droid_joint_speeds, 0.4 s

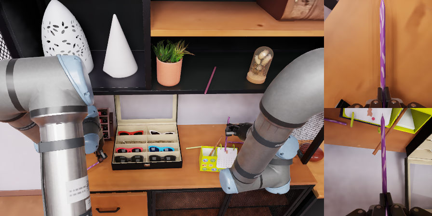R joints -82 -123 -141 50 95 177, 562 -327 265, 81 21 -54, -25 97 1, 6. L joints -81 -135 -110 -25 90 239, 579 256 33, 0 0 -100, 77 64 0, 6. Camera -111 2 947, 76 -4 -65, -4 -100 2

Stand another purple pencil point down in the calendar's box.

[0.12, -0.47, 0.05, 0.44, -0.11, 0.07, 1.00, 0.00, 0.15, -0.06, -0.10, 0.00, 0.00, 1.00]
